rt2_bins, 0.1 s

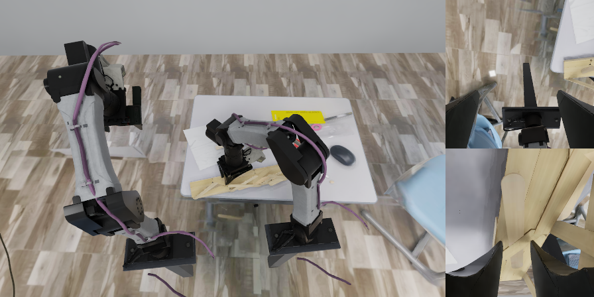R 216 -3 35, -13 -6 -99, -94 -32 14, 31. L 274 275 317, 45 0 -89, -1 -100 -1, 87. Camera -165 26 863, 52 -3 -85, -9 -100 -3

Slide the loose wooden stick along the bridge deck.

0 128 128 129 129 127 128 162 128 128 128 128 128 128 0
